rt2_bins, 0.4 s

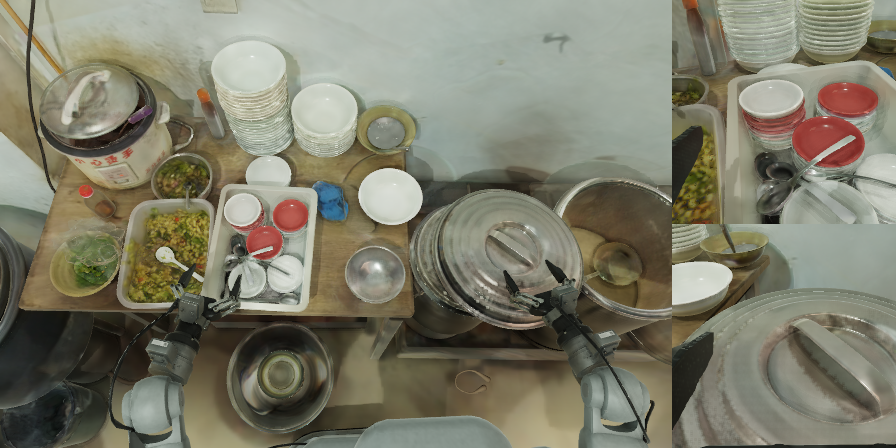R 418 -343 168, 93 22 -30, 23 -97 -1, 100. L 425 336 185, 93 -24 -27, -25 -97 0, 100. Camera 103 88 1095, 42 -1 -91, -3 -100 0

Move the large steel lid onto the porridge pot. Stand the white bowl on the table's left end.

0 133 126 126 123 136 139 16 141 99 126 159 126 99 21
